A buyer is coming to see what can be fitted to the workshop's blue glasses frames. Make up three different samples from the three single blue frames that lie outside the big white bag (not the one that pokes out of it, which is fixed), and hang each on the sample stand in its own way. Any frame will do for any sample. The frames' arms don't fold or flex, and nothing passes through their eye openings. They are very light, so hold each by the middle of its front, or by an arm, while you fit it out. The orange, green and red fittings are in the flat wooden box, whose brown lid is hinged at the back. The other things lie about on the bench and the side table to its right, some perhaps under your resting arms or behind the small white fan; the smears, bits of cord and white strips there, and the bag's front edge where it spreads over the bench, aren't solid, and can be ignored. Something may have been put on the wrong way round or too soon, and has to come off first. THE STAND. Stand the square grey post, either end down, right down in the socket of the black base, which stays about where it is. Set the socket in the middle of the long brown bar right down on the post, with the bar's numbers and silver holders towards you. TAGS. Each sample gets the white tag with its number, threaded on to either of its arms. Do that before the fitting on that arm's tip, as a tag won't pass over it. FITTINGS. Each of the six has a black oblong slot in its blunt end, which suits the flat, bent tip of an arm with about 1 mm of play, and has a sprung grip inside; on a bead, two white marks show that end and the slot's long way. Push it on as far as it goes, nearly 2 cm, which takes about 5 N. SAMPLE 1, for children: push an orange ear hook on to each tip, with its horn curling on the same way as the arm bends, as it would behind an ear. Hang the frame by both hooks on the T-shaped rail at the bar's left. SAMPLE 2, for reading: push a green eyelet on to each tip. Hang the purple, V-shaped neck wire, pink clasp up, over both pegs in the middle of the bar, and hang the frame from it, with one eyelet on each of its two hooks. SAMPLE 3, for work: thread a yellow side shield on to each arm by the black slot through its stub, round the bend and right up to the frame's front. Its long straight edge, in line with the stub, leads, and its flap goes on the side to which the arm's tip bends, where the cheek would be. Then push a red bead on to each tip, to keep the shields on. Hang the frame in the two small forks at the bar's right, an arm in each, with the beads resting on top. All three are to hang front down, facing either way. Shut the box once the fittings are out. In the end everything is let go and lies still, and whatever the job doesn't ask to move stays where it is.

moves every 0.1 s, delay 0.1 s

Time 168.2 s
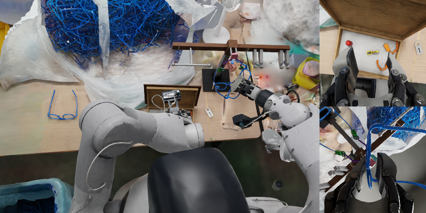C571 R565711341451553569428430502018e584636231 L515758330491580560598496520055e470649284

L503515500495490500500
L501509501498494500500
L500508501498495501500
L500508500497495500500e501511509
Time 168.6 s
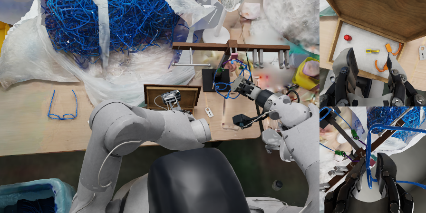C571 R565711341451553569428430502018e584636231 L516762330484582554595498531055e474652285

L501508500498495500500e499512510
L501508498498495500500
L502507499498496500500
L501507500498496500500
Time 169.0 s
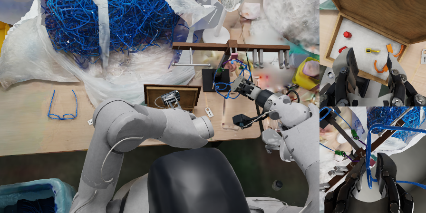C571 R565711341451553569428430502018e584636231 L516765329480584550592499539055e475656288

L500507500498496500500
L500506500498497500500e497510508
L500503500e496508508
L501502499
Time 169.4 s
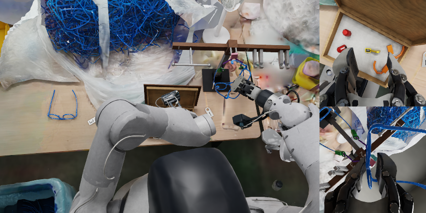C571 R565711341451553569428430502018e584636231 L516767330477585548590500543055e476658289

hold
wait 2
L499514500500503501500
L498525500500506501500
L497528497499506501500
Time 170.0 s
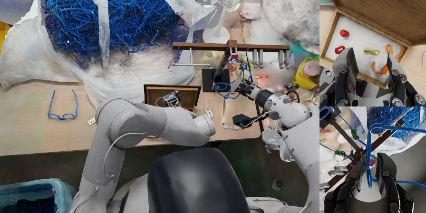C571 R565711341451553569428430502018e584636231 L517770330479585549592500540055e475661291

L497523497499505501500e495519513
L498517497499503500500e493517512
L498515496
L500512498
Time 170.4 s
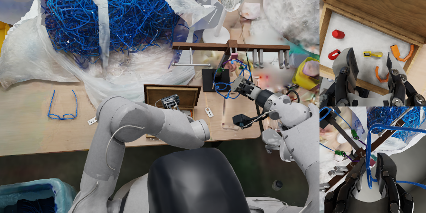C571 R565711341451553569428430502018e584636231 L516779330481585549594500535055e474667295

L499510500
L500508500
L500508500e496511506
L500507500e495512507
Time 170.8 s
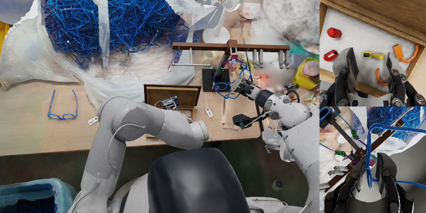C571 R565711341451553569428430502018e584636231 L516782330481585549594500535055e475670296

L500507498
L500506499
L500504500
L500502500
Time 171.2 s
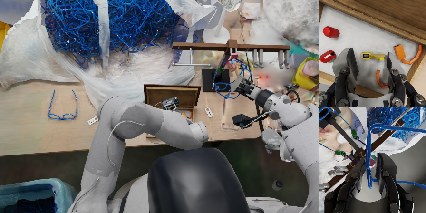C571 R565711341451553569428430502018e584636231 L516784329482585549594500535055e474673298

hold
hold
L500501500500501500460
L500501500500501500460
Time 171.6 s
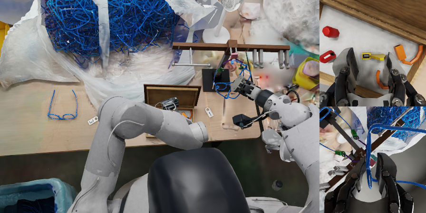C571 R565711341451553569428430502018e584636231 L516784329482585549594500535049e474673298

L500501500500500500460
L499501499500500500460
L499501499499500500460
hold
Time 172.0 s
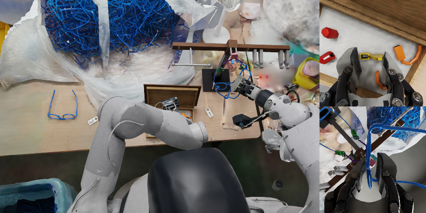C571 R565711341451553569428430502018e584636231 L516784330482585550594500534043e474673298

hold
hold
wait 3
L500486499
L500471499
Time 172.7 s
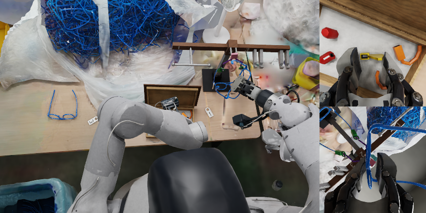C571 R565711341451553569428430502018e584636231 L516784330482585549594500534043e473673298

L502459504
L502471504
L503472502503505500490
L503466500504509501490
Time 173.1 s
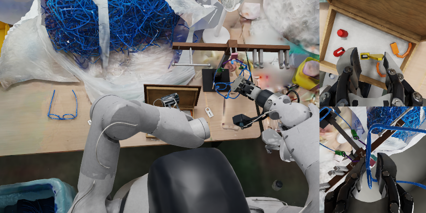C571 R565711341451553569428430502018e584636231 L515773329482586548594501533043e469665295

L504466501504508500490
L503468499504512499490
L503465498505518500490e483469482
L503463495505519500490e483465477
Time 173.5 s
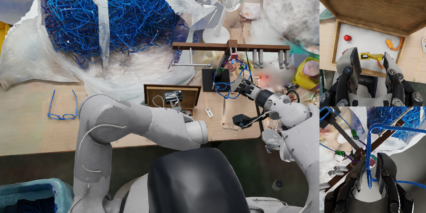C571 R565711341451553569428430502018e584636231 L517761328490584554599501517043e463657292

L502461497506518500490
L502462497506518500490
L503463496505518500490e474475477
L503464495505518500490e477473471
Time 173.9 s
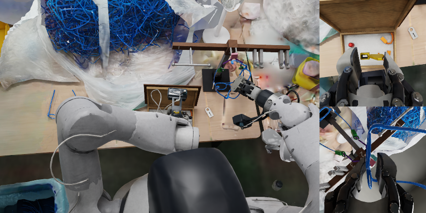C571 R565711341451553569428430502018e584636231 L518747326506580560599501489043e453647285

L502461498507519500490
L501463496506518500490
L502463495505518499490e475479465
L504462495505519499490e477480461
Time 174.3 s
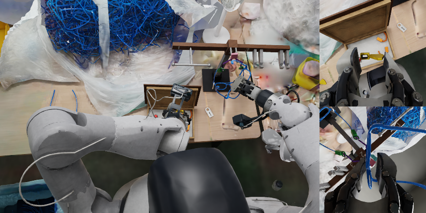C571 R565711341451553569428430502018e583636231 L519734323522577560593503462043e442639275

L500461498507518500490
R487509498500498494490 L501463498506517500490
R475517497500497489490 L501466497505516500490
R477516495499497491490 L501475499504510499490
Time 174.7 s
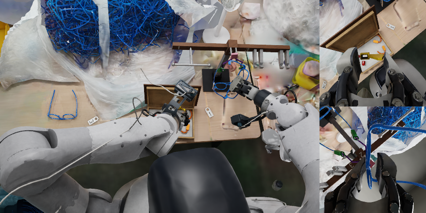C571 R562713341453555569425434501018e581635232 L520720321538573557579506439043e432634263

R477516495499497490490 L501475498504510499490
R474518496499497488490 L503471496504515500490
R477515495499497491490e484500501 L502475499504511499490e480506494
R481513496499497492490e490500501 L501478500504508499490e482507497
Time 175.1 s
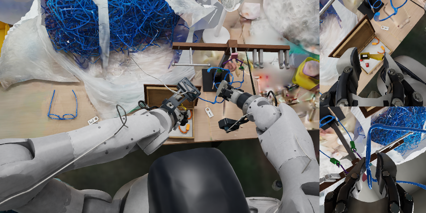C571 R552719340459562567416446499018e570635233 L520711319548571552567510426043e424635257

R481512496500497492490 L503480496503510499490
R481512496500497492490 L504480498503510499490
R485511497499498494490 L502482499503507499490
R491506498500499497490e504500501 L501487500502504499490
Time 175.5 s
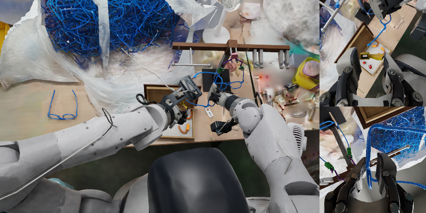C571 R546724339464566566411455496018e566635233 L521704318554569547556512418043e418637256

R496503499e511499500 L503497501
R497501499 L504503503
L503506502
L502506501501501500490
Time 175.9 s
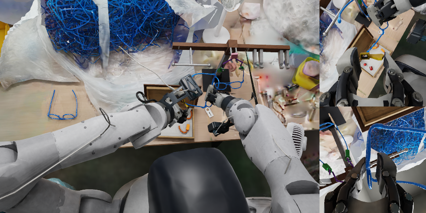C571 R544724339465566566410457495018e567635234 L522703318556568547555512417043e418637256

L502505501
Re507500500 L503505501
Re508500500 L503505501501501501490
L502504501e500503506
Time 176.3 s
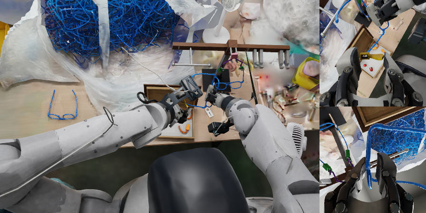C571 R544725338465566566410457495018e568635234 L522706319556568547554513417043e419637258

L502502500e498503505
L502499499
L501498500
L501498500
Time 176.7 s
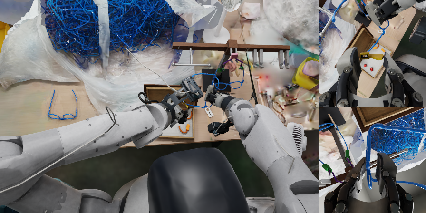C571 R544725338465566566410457495018e569635234 L522707319556568547553514417043e419638259

L501498500
L501498500
L501498500
L501498500
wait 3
L502503499501501500490
L503507499
L502510500500501501490
L501510501
L501512502499500498490
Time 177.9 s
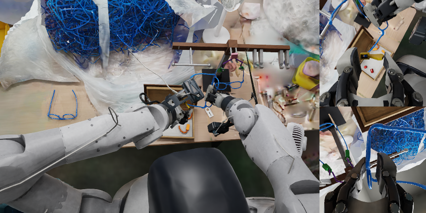C571 R544725338465566566410457495018e569635234 L524708319557567547552515416043e419638260

L501514503497499494490
R498499499 L500514503494496489490
R497498500 L500511503492494485490
R498499500 L501509503492494485490e481523518
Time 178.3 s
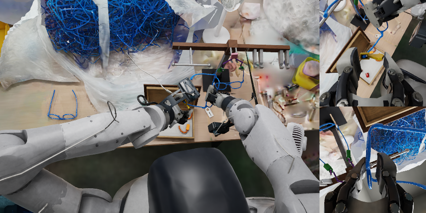C571 R544725338465567566410457496018e569635234 L525712320564562546556504417043e417642264

L501509503492494485490e482524518
L502508501491495484490
L501508501491495485490
L502508502490496485490
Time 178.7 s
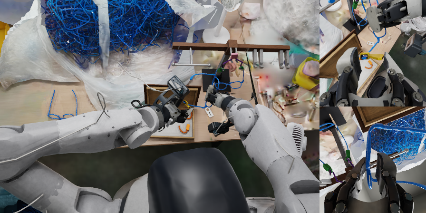C571 R544725338465566566410457495017e569635234 L525714321573551545560482422043e410651271

L502508501490497484490
L502508502491497484490
L503508502492497484490
L506509501493498483490e492530516
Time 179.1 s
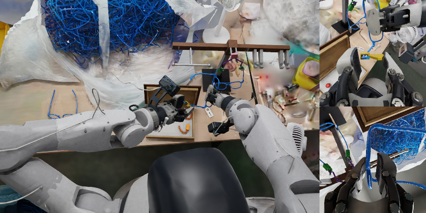C571 R544725339465566566410457496017e569635234 L526716322582538543557459429043e406660275

L507509500494499483490e495532518
L510511500496498483490
L513513501498498484490
L516515500499499490490
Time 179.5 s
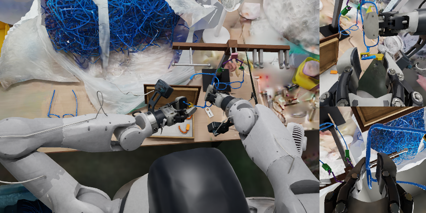C571 R544725339465566566410457495017e569635234 L529719323588521543547443432043e405670281

L516515501499499495490
L515511500
L509507500500500499490
L507505500499501499490e504510506
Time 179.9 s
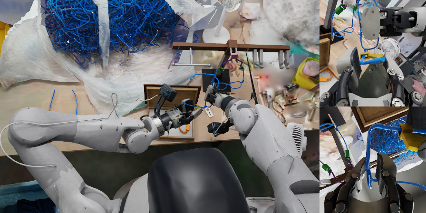C571 R544725338465566566410457495017e569635234 L535724323589512544541438433042e411676290

L508506501498503499490e503510505
L508505501498503499490
L506504501498503499490
L506504500499503499490
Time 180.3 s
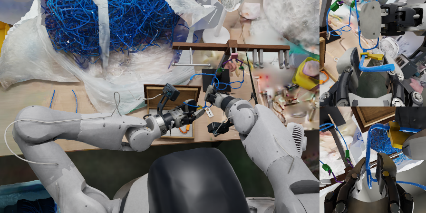C571 R544725338465566566410457495017e569635234 L538726323591512541538436433042e413679292

L506504501499502500490
L507504500498503500490
L505503500
L503502500
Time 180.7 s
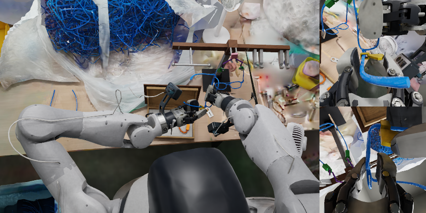C571 R544725338465566566410457495017e569635234 L540727323592512537536435433042e414679293

hold
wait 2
L501500500500500500514
L500500500500500500514
L488498495500500500512
